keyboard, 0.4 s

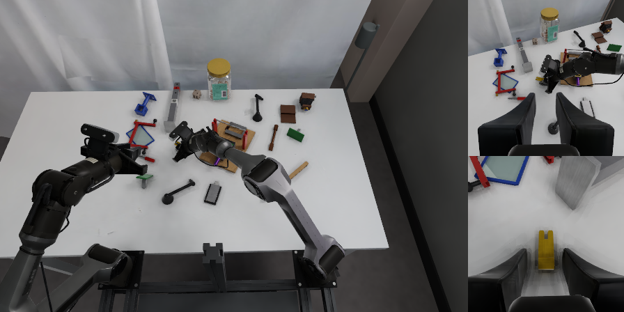R -191 937 583, -53 76 38, 59 1 80, 39. L -252 616 372, 27 61 74, 94 0 -34, 23. Camera 951, 1 87 50, 100 -1 0

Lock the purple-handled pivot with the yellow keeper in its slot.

R> x4
